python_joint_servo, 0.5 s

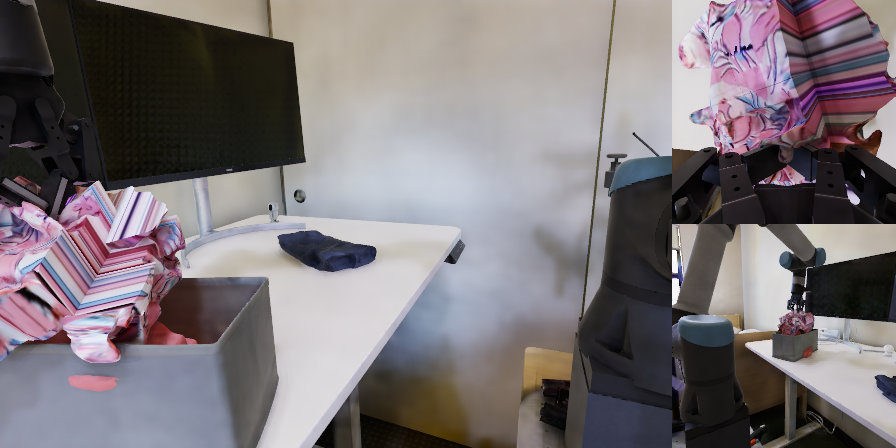R joints -160 -70 83 -95 -88 13, 510 334 233, -14 -2 -99, 12 -99 0, 0. Camera 144 518 284, 43 -87 -23, -90 -43 -5
arm.servo_j([-2.798, -1.219, 1.448, -1.661, -1.539, 0.219])
arm.gripper.move(0.000)

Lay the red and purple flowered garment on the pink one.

arm.servo_j([-2.799, -1.215, 1.465, -1.679, -1.539, 0.219])
